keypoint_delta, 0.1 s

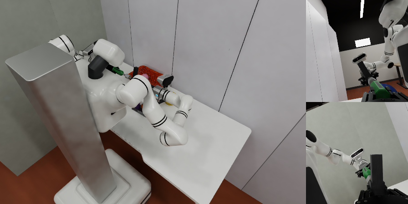R -104 708 859, -80 2 60, 57 34 74, 28. L -217 702 944, 78 -11 -62, -59 19 -78, 28. Camera 1027, 0 72 70, 100 0 0

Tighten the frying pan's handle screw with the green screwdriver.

R500500500516510521484490479 L504500496516495521484505479
